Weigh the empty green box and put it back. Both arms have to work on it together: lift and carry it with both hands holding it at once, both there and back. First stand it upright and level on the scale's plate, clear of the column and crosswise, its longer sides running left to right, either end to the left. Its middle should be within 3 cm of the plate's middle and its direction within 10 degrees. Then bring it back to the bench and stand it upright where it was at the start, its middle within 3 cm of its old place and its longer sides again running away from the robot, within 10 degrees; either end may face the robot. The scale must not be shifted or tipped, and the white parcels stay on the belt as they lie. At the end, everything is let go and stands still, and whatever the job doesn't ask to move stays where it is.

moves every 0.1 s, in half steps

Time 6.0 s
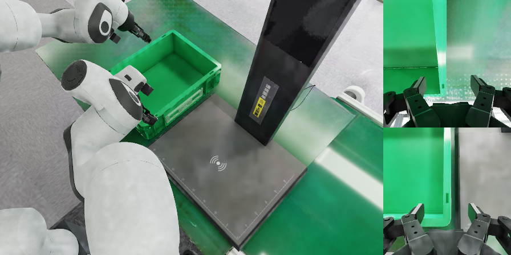C561 R464677362528591530570502429068e485586236 L452677451535587536429499570068e390586327

R503510511500498494500 L503508503
R502510510 L503508503
R502510510500498494500 L501510501
R502510510500498494500 L501510501
R502510510500498494500 L501510501
R502510510500498494500 L501510501
R500510508 L501510501
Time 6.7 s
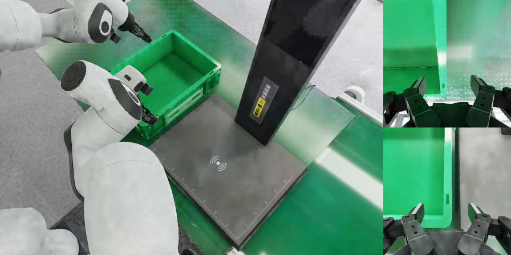C561 R464677363529591531571501429068e485586237 L452677451535587536429499571068e390586327

R502508507 L500508503
R502506504 L502506504
L500502503
hold
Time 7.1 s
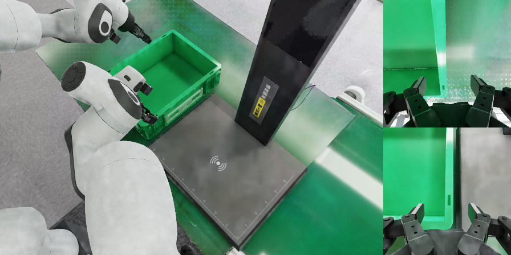C561 R464679364529591530571501430068e485587238 L452678451535587535430500571068e389588328

R503496497
R503496497
R503496497
R503496497
R503496497
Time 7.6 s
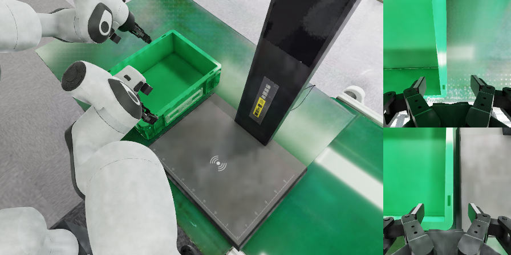C561 R464678364530591530571500429068e485588238 L452678451535587535430500571068e389588328

R501496496
R501496496
R500496497
R500496497
R512518505 L516522509
R520538510499502499500 L528538517
